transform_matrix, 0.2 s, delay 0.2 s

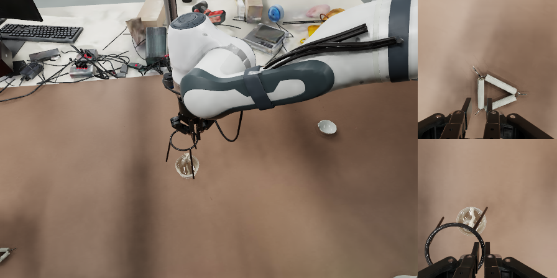R 474 -28 196, -1 0 -100, 15 -99 0, 9. L 250 593 47, -13 -5 -99, 38 -92 0, 23. Camera -2 -12 811, 60 -7 -80, -12 -99 -1
right matrix: 0.989 0.150 -0.013 0.474 0.150 -0.989 -0.002 -0.028 -0.013 0.000 -1.000 0.196; gripper: 0.009
left matrix: 0.915 0.383 -0.126 0.250 0.380 -0.924 -0.049 0.593 -0.135 -0.003 -0.991 0.047; gripper: 0.023

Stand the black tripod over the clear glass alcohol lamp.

right matrix: 0.989 0.150 -0.006 0.476 0.150 -0.989 -0.001 -0.026 -0.007 0.000 -1.000 0.139; gripper: 0.000
left matrix: 0.920 0.368 -0.132 0.252 0.364 -0.930 -0.055 0.594 -0.143 0.002 -0.990 0.019
